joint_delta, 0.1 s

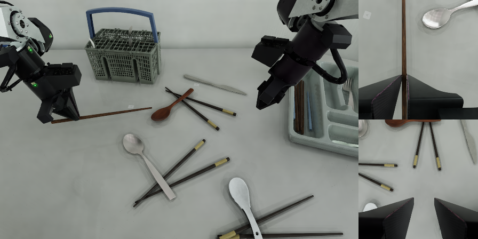R joints 10 114 94 -58 -10 -39, 413 -191 128, 17 20 -97, 78 -63 1, 32. L joints 2 125 99 -63 15 82, 428 260 72, 3 -26 -97, -98 -18 2, 5. Camera 28 -1 467, 70 0 -72, 0 -100 0

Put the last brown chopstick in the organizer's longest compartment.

R548509534457475394501 L398455465515493441495
